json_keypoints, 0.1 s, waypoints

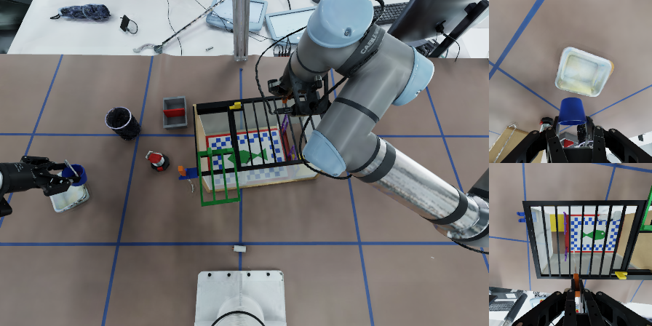R 576 -135 283, 31 4 -95, -12 99 0, 12. L 409 509 127, 37 -34 -87, 68 73 0, 59. Camera 186 -8 796, 35 -2 -94, -1 -100 1
{"right": {"points": [539.2, -140.1, 397.1, 577.8, -151.3, 282.9, 573.9, -119.4, 283.0]}, "left": {"points": [365.2, 550.1, 231.0, 436.3, 538.4, 127.2, 382.4, 480.1, 127.2]}}

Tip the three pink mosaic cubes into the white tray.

{"right": {"points": [539.1, -138.9, 397.2, 577.6, -144.7, 283.2, 575.1, -124.8, 283.1]}, "left": {"points": [367.1, 551.2, 231.6, 423.6, 524.1, 127.4, 397.1, 495.9, 127.6]}}
